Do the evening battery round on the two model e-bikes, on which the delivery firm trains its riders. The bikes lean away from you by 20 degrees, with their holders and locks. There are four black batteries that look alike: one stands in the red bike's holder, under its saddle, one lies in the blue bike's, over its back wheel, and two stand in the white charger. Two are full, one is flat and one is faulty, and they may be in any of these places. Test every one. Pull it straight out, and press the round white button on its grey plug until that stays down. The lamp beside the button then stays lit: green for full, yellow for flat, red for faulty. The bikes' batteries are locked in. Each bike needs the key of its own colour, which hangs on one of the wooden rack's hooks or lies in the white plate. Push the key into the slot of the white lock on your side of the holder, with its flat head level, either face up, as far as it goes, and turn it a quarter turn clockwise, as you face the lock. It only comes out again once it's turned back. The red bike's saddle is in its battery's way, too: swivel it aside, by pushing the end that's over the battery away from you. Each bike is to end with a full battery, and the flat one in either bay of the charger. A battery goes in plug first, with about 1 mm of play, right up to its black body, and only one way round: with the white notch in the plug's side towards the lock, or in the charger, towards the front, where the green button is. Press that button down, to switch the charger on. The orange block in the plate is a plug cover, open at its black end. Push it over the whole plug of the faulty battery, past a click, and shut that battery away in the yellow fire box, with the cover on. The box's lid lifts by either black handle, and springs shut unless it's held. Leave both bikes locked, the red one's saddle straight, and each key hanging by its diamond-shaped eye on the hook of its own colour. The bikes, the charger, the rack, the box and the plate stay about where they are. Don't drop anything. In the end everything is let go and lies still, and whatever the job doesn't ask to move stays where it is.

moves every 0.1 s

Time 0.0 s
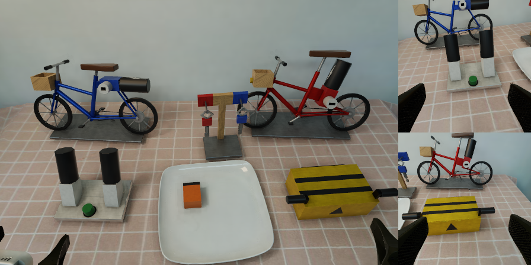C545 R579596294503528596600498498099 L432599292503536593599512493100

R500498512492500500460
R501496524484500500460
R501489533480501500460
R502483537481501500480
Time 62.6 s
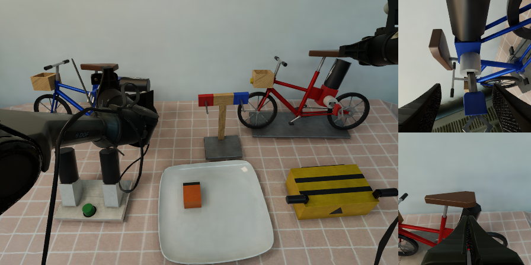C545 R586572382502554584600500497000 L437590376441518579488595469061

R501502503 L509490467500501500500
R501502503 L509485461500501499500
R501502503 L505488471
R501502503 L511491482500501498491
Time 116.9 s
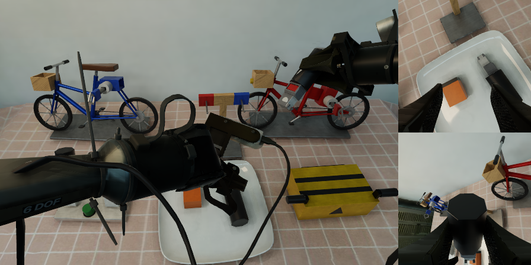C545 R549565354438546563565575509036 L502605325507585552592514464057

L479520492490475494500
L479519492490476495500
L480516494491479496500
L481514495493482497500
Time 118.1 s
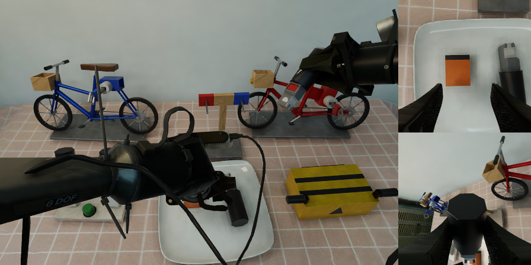C545 R549565354438546564565575509036 L496616321500592539600499504057

L489501499498497502500
L490501499498498502500
L490500499498498502500
L490500499498498502500
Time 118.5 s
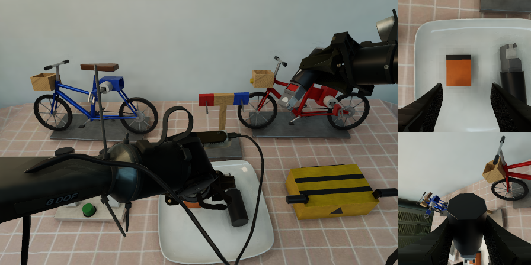C545 R549565354438546564565575509036 L496616321499592538600498506057

L492500499
L494499499
L497498500
L499498500
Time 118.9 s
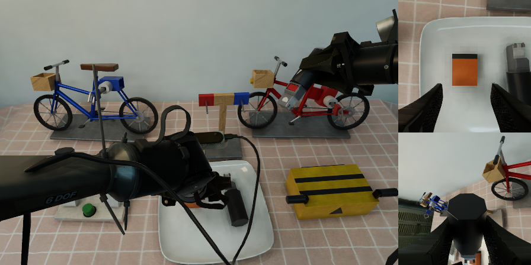C545 R549565354438546564565575509036 L494617321497593537600500507057

L500497500
L501497500
L501498500
hold
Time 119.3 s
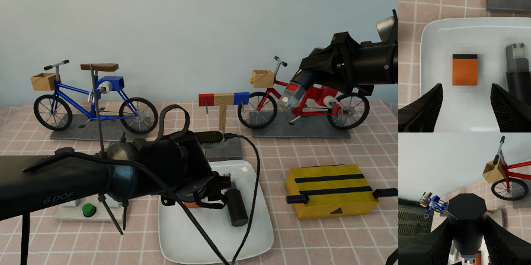C545 R549565354438546564565575509036 L494616321498593537600500507057

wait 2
L500511504
L499520508
L499526509
L500527510
L500523510
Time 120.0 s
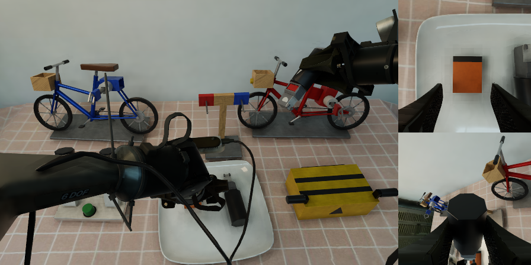C545 R549565354438546564565575509036 L493622322497593536600500507057

L501519509
L501515507
L501513506
L501513506
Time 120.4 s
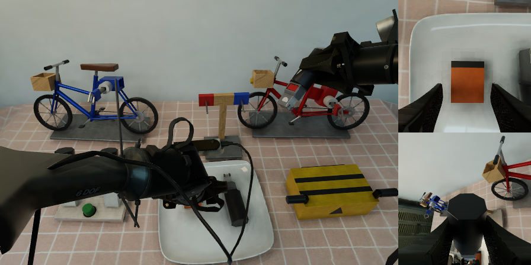C545 R549565354438546564565575509036 L493626324498593536600500507057

L500514506
L500514506
L500512505
L501510503
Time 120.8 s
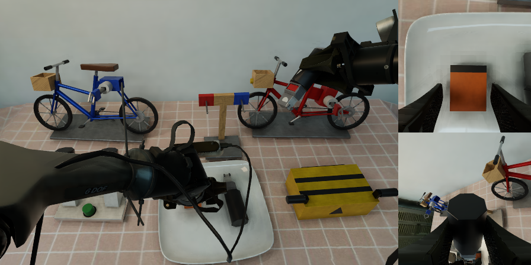C545 R549565354438546564565575509036 L493628325498593537600500507057

L501507502
L501506502501501500460
L501506502501501500460
L500506502501501500460
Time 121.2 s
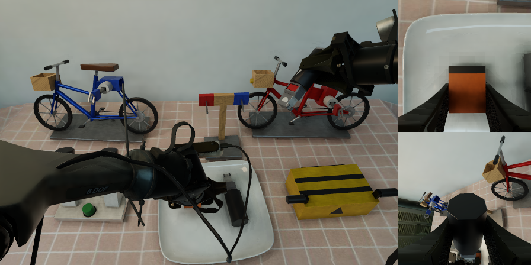C545 R549565354438546564565575509036 L493628326498593538600499507039

L500505501500501501462
L500505500499500501462
L499505499499500501462
L499505499
L499505499
L499505499
L499505499
L500504499
L499504499
L499504499
L499505499
L499505499
L499504499
L499494499
L499483499
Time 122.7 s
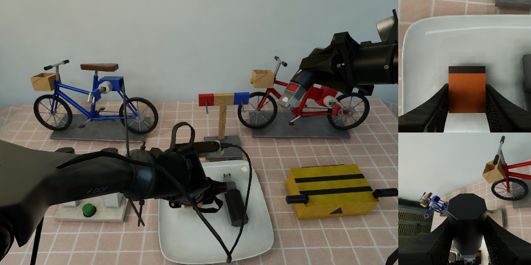C545 R549565354438546564565575509036 L493628326498593538600500506039

L499469498
L500455499
L502453500501500498490
L505458493502507493490
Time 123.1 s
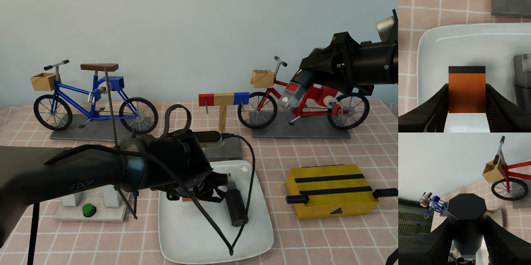C545 R549565354438546564565575509036 L493620325497593537600501505039

L506464484503513489490
L508468479504517486490
L510470477504519485490
L511471477504520484490
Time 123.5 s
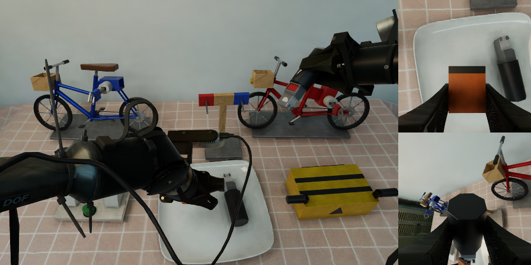C545 R549565354438546564565575509036 L494612318514592537599489488039

L511471477505520484490
L512471478505520484490
L512471478505519484490
R489505491497499502490 L511472480505518484490
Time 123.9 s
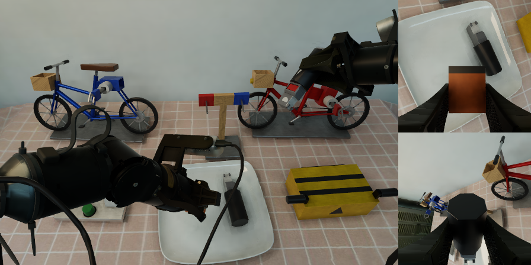C545 R549565354438546563565575509036 L496607310536588533591475467039

R479511481494498504490 L510473482505516485490
R474513476492497505490 L509475485505514487490
R472514473491497505490 L508475485505513488490
R472514472491498506490 L508475485505513488490
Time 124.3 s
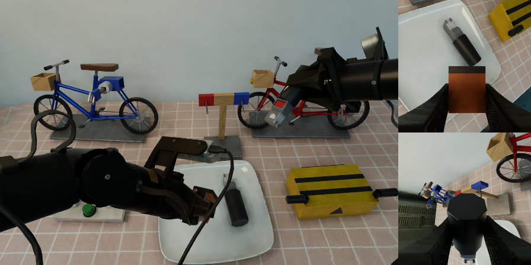C545 R541570346434549557562578504036 L498602305551582528581466453039

R474513473491499505490 L507476484505513488490
R475514472491499505490 L507476482504514488490
R477514471491499505490 L508476481503514488490
R479515471491499504490 L508477481503514488490
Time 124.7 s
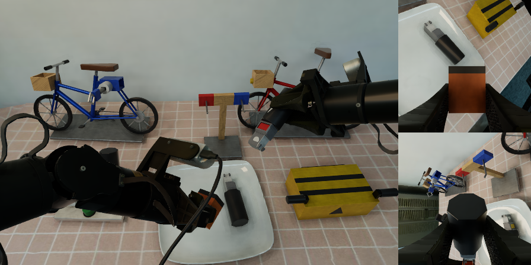C545 R533575336431551550558581497036 L500598301562575522570459442039

R481514472491499504490 L509477484503513489490
R484512475492499503490 L509478488503511491490
R487510478493500503490 L509479491503509492490
R489509482494500502490 L508480493503507493490
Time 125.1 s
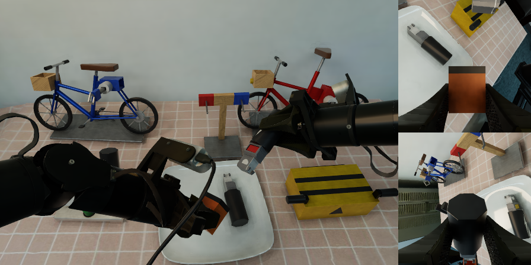C545 R527579327428554545556582491036 L501595298569571517561456435039

R491507486495500502490 L508480495503506493490
R494505491497500502490 L507482496502505494490
R497502496 L508482500502503494490
L510482503502502495490
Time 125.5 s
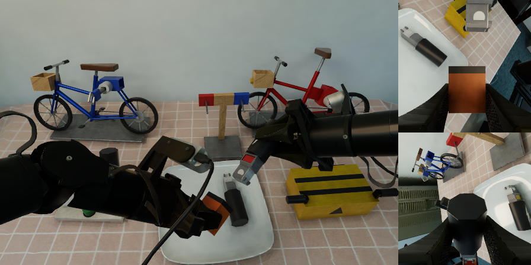C545 R526580324428554543555583488036 L502594297571569515558454432039

L511482505502502496490
L511484506501502496490
L510486505501502497490
L509487504501501497490
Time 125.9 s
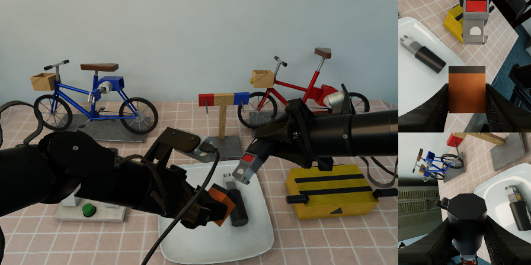C545 R526580324428554543555583488036 L504592300572567515557454432039

L507488502
L505489501
L504490500
L504490499
L504490499
L504490499
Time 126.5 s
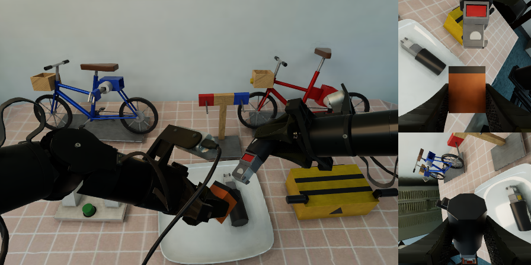C545 R525580324427554543555583488036 L505591301573567516557454432039

L504491499
L503492498
L502494498
L502496498
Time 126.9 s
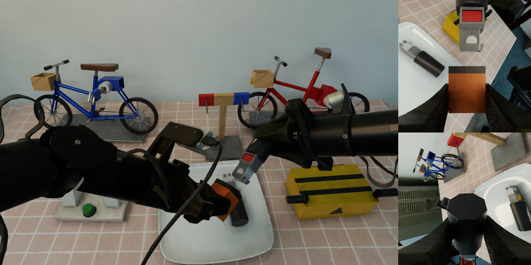C545 R525580324427554543555583488036 L505590301573566515556454431039

L501497498
L501497499
hold
hold
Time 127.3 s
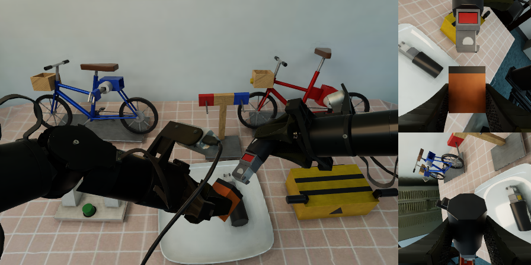C545 R525580324427554543555583488036 L506589300574566515555454431039

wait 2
L502501502
L505501504
L507501505501499500490
L507502506
L507504508
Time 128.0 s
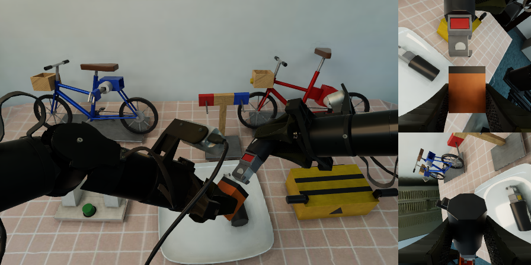C545 R525580324427554543555583488036 L508587300575565515554454430039

L506504510
L505505510
L504504510
L504504510
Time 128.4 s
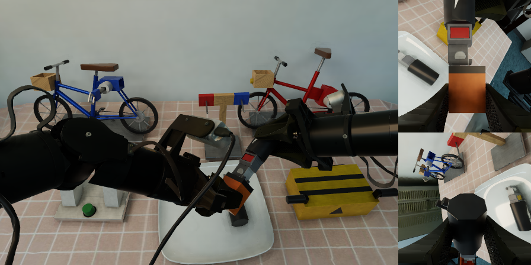C545 R526580324428554543555583488036 L510587302575564515554453430039

L505503511
L505503511501499501490
R499500498 L505502511
R497500496 L505500511
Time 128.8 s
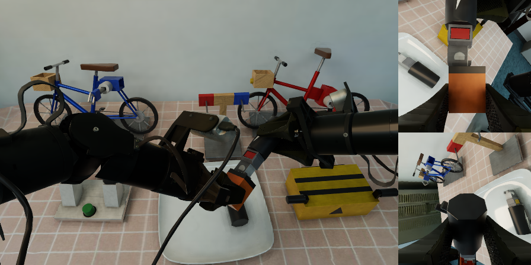C545 R527580326429554546555583488036 L511587304575565515555453431039

R496500496 L506499512
R496500495 L506498513
R495500494498497500490 L506497514
R494500493498497501490 L507496515503499500490
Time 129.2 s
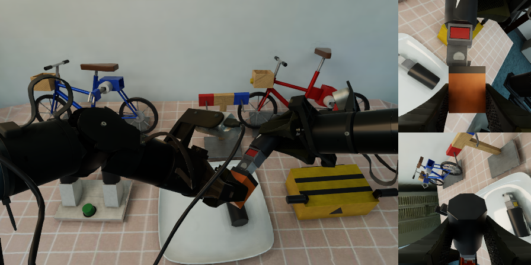C545 R528580327430554547556582488036 L512587305574566514555452431039

R493500492498497501490 L507495516504498499490
R492500491498496501490 L508493517504498499490
R491501490497496502490 L508492517504498499490
R490500489497495502490 L500500500500500500490
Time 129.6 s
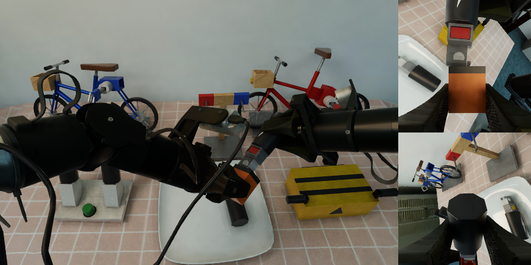C545 R529580328432554549556582488036 L513588306574566513555453431039

R489501488497494502490 L500500500
R489501487497494502490
R490501489497495502490 L501499504
R491501491497496502490 L501498505
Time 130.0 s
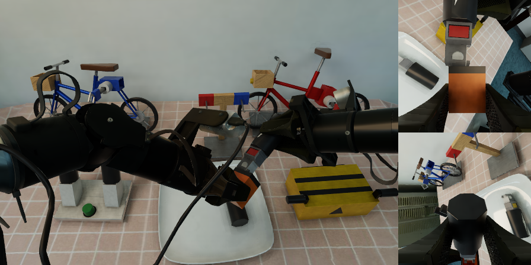C545 R528580327431554548556582488036 L513588305574567511554452431039

R492500491497496501490 L501498506
R492501491497496501490 L501498506
R492500491498496501490 L497500503503497500490
R492500491498496502490 L493501500504497499490
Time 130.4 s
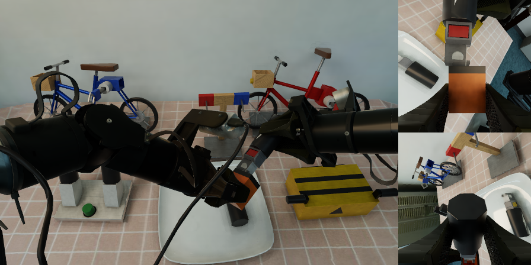C545 R528580326430554547556582488036 L513588304574567511554452431039

R492500492498496502490 L492501499504496499490
R496500495 L492502501504496500490
L493502504504495500490
L492503505504495500490
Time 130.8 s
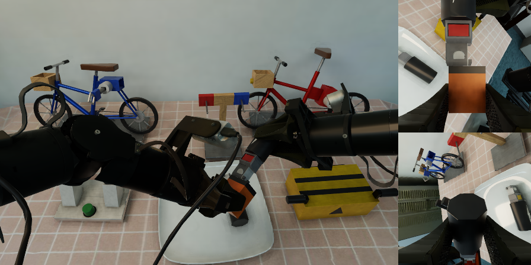C545 R525580324427554543555583489036 L511588301574566512554452431039

R502501503 L492504505504495500490
R503501504 L493503505504496500490
R504501505501503498490 L494503506504497500490
R505501505501503498490 L496502507503497500490
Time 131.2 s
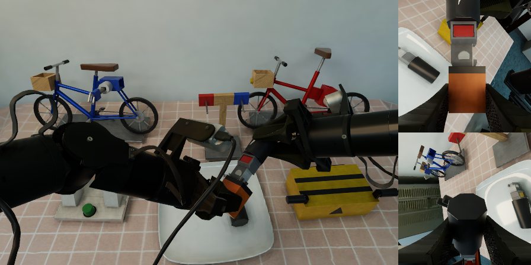C545 R524580323426554541554583488036 L510588301574565516555453431039

R505501505501503498490 L496502507503498500490
R505501505502502498490 L497502507502498501490
R504501504 L497502505
R503500503 L497502505
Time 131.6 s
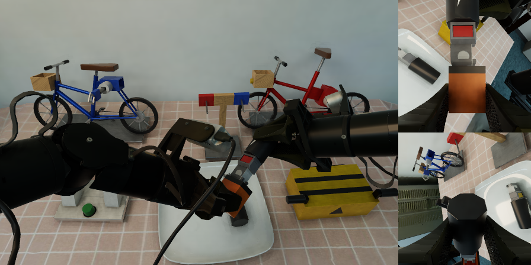C545 R525580323427554542555583488036 L509588301574565516555454431039

R502500502 L497502505
R501499502 L497502505
L497502504
L498502503
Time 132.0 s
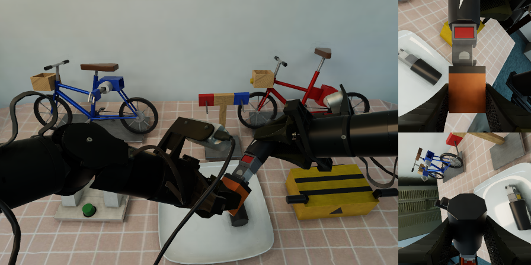C545 R525580324428555543555582488036 L509588302574565518556455431039

L498502502
L499502500
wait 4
L501501501499500499490
L502501502
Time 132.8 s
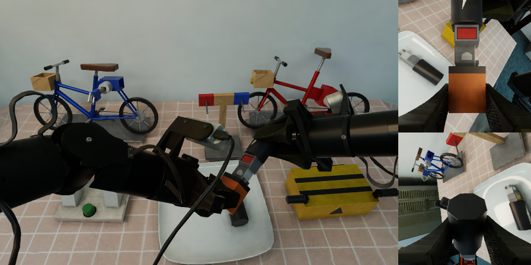C545 R525580324428555543555582488036 L509588303574565519557455431039

L504500504
L506500505498501498490
L506499505
L507497507
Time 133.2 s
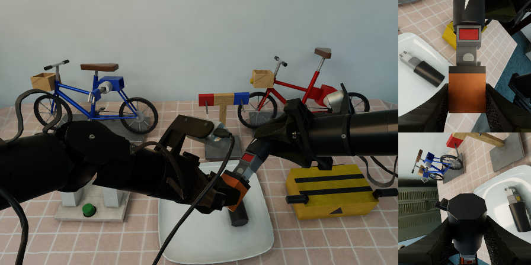C545 R526580324428554544556582488036 L509589304574565519556455431039

L508496507
L508495508
L506497506
R499501498 L506497507
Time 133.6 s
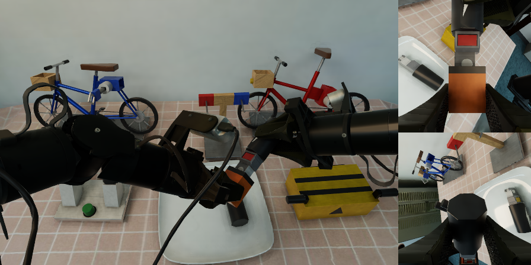C545 R526580325429554544556582488036 L511588306575564518556455430039

R499501498 L507495508
R499501498 L508494510500500498490
R499501498 L508494510
R499501498 L508494509
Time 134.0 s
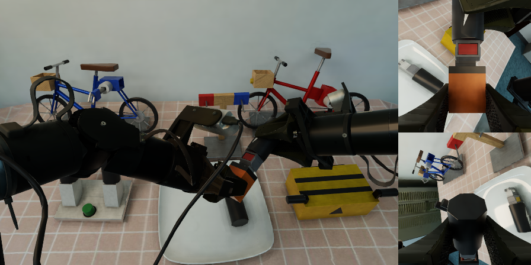C545 R526580325428554544556582489036 L512587307575564518555454430039

L508495509
L507496509
L507497508
L507496509
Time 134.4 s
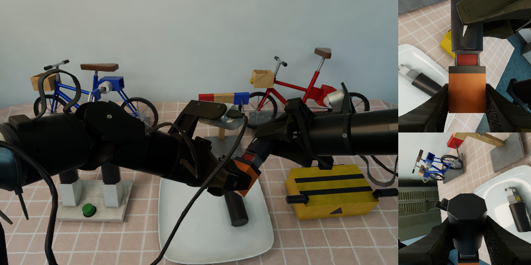C545 R526580324428554544555582489036 L514586309575563517554454430039

L507495510500500499490
L507495510
L507495510
L507495510500500498490
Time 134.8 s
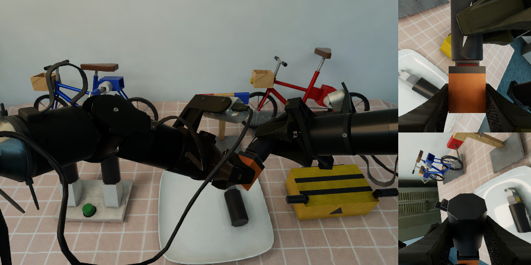C545 R526580325429554544556582489036 L516585311576563517554454429039

L507495510
L506496511
L506495511500499498490
L505496509
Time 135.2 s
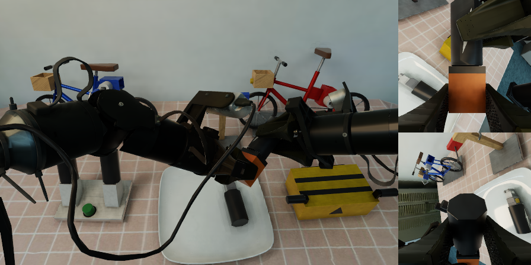C545 R526580325429554545556582488036 L517585313576563516553454429039

R498500497 L504496508
R498500497 L503496507
R498500497 L503496507
R498500497 L503496507
R498500497 L504496507
R498500497 L503496507
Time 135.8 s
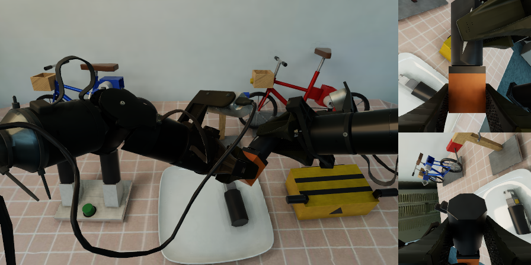C545 R527580325429554545556582488036 L517585313576563516553454429039

R497500497 L502496506
R497500497 L502496505
R497500497 L502496505
R497500496 L500497503501498499518
R497500496 L499498502501498499518
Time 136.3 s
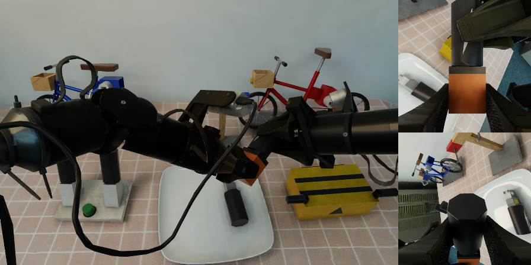C545 R526580324428555544556582488036 L517585314576562517553454429046

R497500496 L495497499501498499516
R504498505 L492499493
R506497509502504500490 L479494488
R506497509502504500490 L469489483
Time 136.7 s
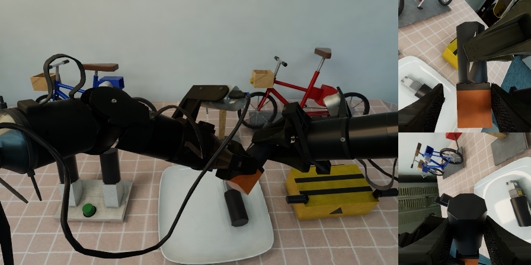C545 R524581322427555540555583488036 L515582314577560520555454430055

R505498508502503499490 L473491483
R505498507502503499490 L471498479501504504488
R504498506 L469504474502507506488
R516505503496506498490 L487514482506511509493
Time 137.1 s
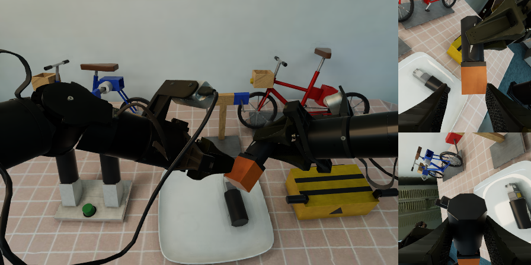C545 R525581323428555542555582487036 L506578312576561522555457428045

R529512500490510497490 L506523494510514512500
R526512498489509497490 L513522498509512510500
R529515494487510497490 L519525503511513510500
R531519490485511497490 L524526506513514511500
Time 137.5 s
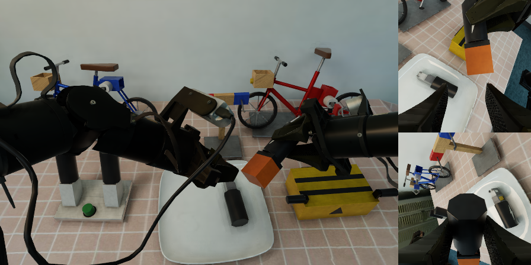C545 R535584325436561546555579472036 L510584313573566520549471418045

R525516490487509497490 L520522503510512509500
R527517488486510497490 L522524502511512509500
R531518487485512496490 L526526502513514510500
R524515489488510497490 L522522500510512508500
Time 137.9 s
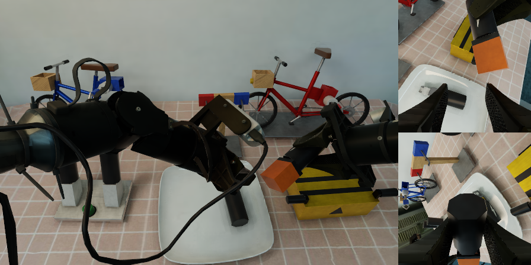C545 R545588323444570545552572454036 L518591316569569521541486410045

R526517488488511497490 L524523499511513508500
R530518486487513496490 L527525499513514509500
R525515487488510497490 L522521498511512508500
R527516486487512497490 L524524496512513508500
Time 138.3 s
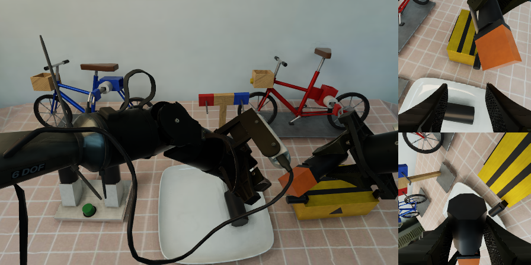C545 R554591320452576544547564439036 L526597317567571522530500405045

R529517484487513496490 L527526495513514508500
R524514486489511497490 L523522495511513507500
R526515484488512497490 L525524493511514507500
R529515483488514496490 L528525492513515507500
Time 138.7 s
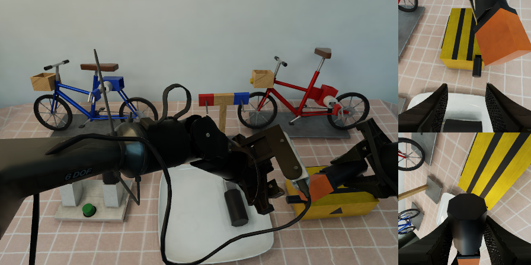C545 R562595317461582541540555427036 L534603318565572522518514403045

R524513484489512497490 L524522491511513506500
R527514482488514496490 L514515491507509504500
R531515479487516495490 L504508493503505503500
R523513483490512496490 L500504495501503502500
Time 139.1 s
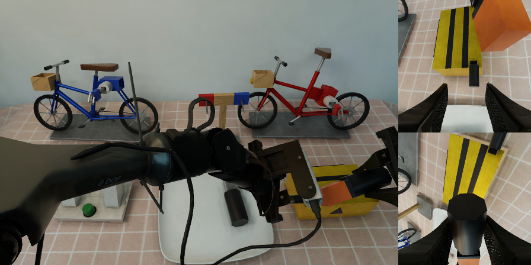C545 R570597313470587538530547417036 L539607317565572523510522403045

R523512482490512497490 L500504494
R521511482491512497490 L500505493
R522511482491512497490 L499505493
R515509485492508497490 L499504494
